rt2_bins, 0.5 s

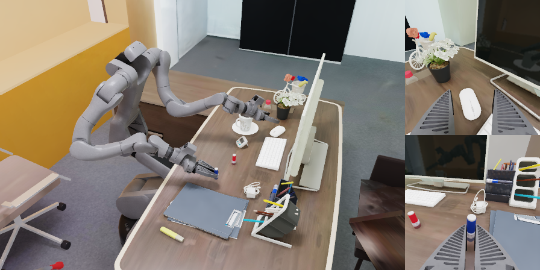R 493 -177 88, 86 22 -46, 24 -97 -1, 17. L 666 373 132, 60 63 -49, 72 -69 0, 89. Camera 901 -1460 1240, -29 77 -56, 94 35 0

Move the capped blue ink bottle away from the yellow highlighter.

0 140 175 124 128 129 156 255 128 128 128 128 128 128 65
